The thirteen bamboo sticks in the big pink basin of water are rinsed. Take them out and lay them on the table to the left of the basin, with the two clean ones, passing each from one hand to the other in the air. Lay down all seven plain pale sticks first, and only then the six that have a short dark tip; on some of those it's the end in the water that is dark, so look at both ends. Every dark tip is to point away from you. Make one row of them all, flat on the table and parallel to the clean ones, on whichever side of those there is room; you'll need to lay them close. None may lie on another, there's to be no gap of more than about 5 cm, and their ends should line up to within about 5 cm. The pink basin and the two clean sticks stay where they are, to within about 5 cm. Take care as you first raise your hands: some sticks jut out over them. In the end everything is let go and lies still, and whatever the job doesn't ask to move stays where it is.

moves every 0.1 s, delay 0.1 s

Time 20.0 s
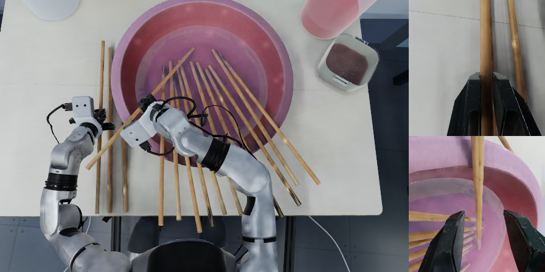C578 R472674301459581541444442559036e528643258 L435705310504570571599488506010e429668235

R498502498 L497499501
R498502498 L497498501
R499501498 L497499501
L497499501
L496499501
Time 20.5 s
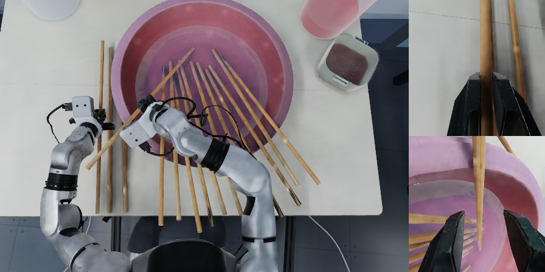C578 R471674301458582540444442560036e528643258 L435705310504570571599488507010e429668235

L496499501
L496499501
L496499501
L496499501
L496499501
L496499501
L496499501
L497499501
L498499500
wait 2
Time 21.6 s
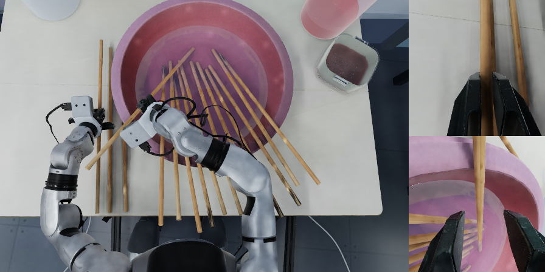C578 R471674301458582540444442560036e528643258 L434705311503570572599489507010e429668235

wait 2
R497506503 L499505499
R495511505500499499500 L499509499
R490519509 L499514499
R489524512 L500518499
R490525514 L499520500
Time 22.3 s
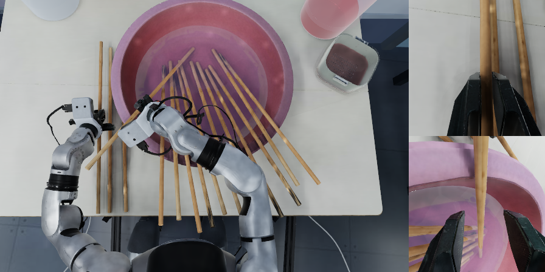C578 R468678302457582538444443560036e525645257 L434707310502570571599489508010e429669235

R492523514 L499518500
R495517511 L499514500
R497512508 L499510500
R501506506502500498464 L500505500500500500514
R501504503502499498464 L500503500500500500511
